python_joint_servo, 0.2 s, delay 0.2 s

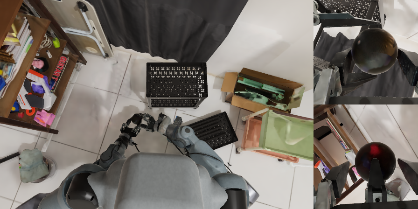R joints -71 64 -12 100 126 -19 21, 290 130 217, 28 86 -42, -57 -20 -79, 72. L joints 100 -45 2 -116 136 12 21, 293 132 214, 80 -32 -50, 16 93 -34, 57. Camera 108 9 1445, 22 1 -98, 6 -100 0
right.servo_j([-1.237, 1.125, -0.207, 1.749, 2.201, -0.337, 0.365])
right.gripper.move(0.072)
left.servo_j([1.739, -0.779, 0.036, -2.016, 2.371, 0.202, 0.362])
left.gripper.move(0.057)

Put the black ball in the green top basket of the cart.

right.servo_j([-1.229, 1.134, -0.213, 1.736, 2.197, -0.337, 0.366])
right.gripper.move(0.022)
left.servo_j([1.739, -0.779, 0.037, -2.016, 2.371, 0.204, 0.362])
left.gripper.move(0.017)
